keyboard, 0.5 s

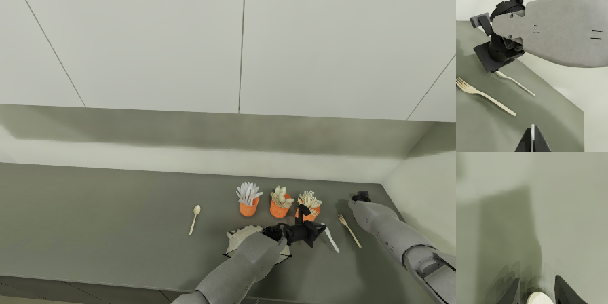R 704 858 476, 63 76 17, 76 -54 -36, 25. L 374 704 344, 97 8 21, 22 -54 -81, 1. Base. Camera 884, 0 67 74, 100 0 0

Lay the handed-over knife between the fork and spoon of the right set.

R> a13 r14 w12 l1 L> x1
